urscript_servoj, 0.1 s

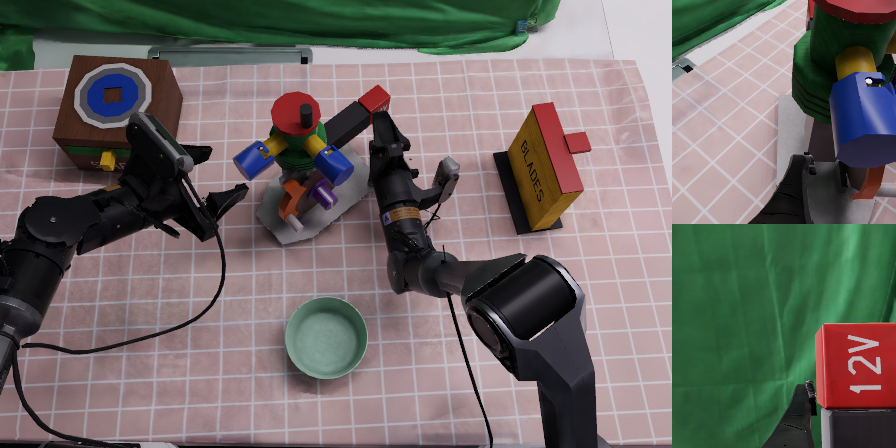R joints 33 123 -55 25 -67 79, 479 -75 111, 98 21 -1, -1 0 -100, 75. L joints -5 75 -53 -65 40 81, 347 138 233, 58 -64 -50, -74 -67 0, 63. Camera 10 -3 912, 37 -1 -93, 1 -100 1
servoj([0.5714, 2.1522, -0.9615, 0.4352, -1.1621, 1.3808]) # right
rq_move(64) # right
servoj([-0.0930, 1.3129, -0.9322, -1.1329, 0.7048, 1.4134]) # left
rq_move(95) # left

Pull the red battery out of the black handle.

servoj([0.5677, 2.1562, -0.9673, 0.4326, -1.1583, 1.3767]) # right
rq_move(66) # right
rq_move(96) # left
